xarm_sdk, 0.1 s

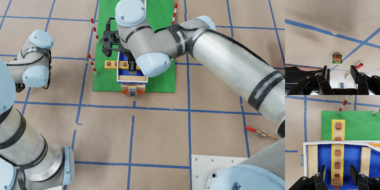R 429 4 190, 14 2 -99, 99 3 14, 59. L 369 522 66, -25 66 -71, -94 -35 0, 59. Camera -4 -44 900, 39 1 -92, 5 -100 1
right.set_servo_cartesian([429.4, 3.6, 190.1, 171.9, -0.7, 91.6])
right.set_gripper_position(575)
left.set_servo_cartesian([368.6, 521.7, 66.2, 179.9, 44.9, -69.8])
left.set_gripper_position(573)

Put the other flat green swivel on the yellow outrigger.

right.set_servo_cartesian([427.6, 4.3, 209.1, 171.6, -0.8, 91.6])
right.set_gripper_position(579)
left.set_servo_cartesian([368.4, 521.7, 66.1, 179.9, 44.9, -69.8])
left.set_gripper_position(576)
